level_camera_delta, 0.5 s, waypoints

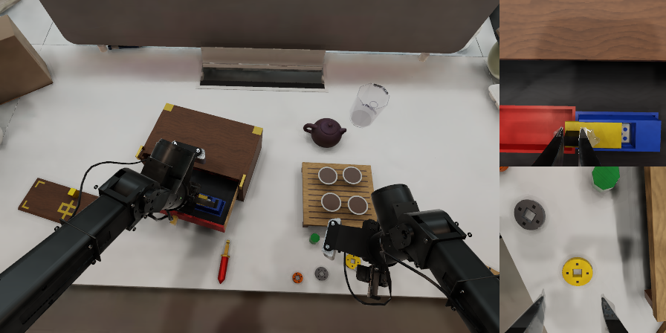R 240 689 123, -9 100 3, 28 0 96, 45. L -136 656 252, 10 93 36, 96 1 -29, 11. Camera 750, 0 90 44, 100 0 0

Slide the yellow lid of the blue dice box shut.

R500500500500500500501 L521501493499500500489
